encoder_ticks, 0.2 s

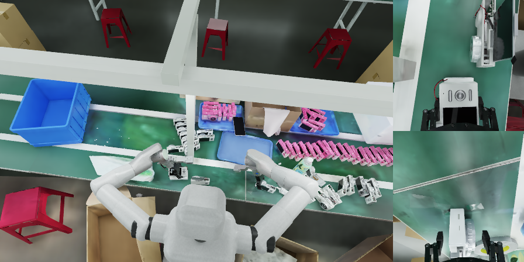R joints 95 43 -129 -90 20 62 60, 378 -367 45, -13 -40 -91, 95 -30 0, 64. L joints -70 58 87 -102 -32 38 -49, 393 147 65, 6 -42 -90, -99 -12 -1, 59. Camera -126 20 1350, 55 4 -84, 9 -100 2
3132,2541,585,1028,2276,2753,2730,64,1256,2711,3042,892,1681,2481,1491,59

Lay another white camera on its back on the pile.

3128,2541,585,1028,2278,2754,2725,23,1265,2704,3045,898,1681,2480,1501,19
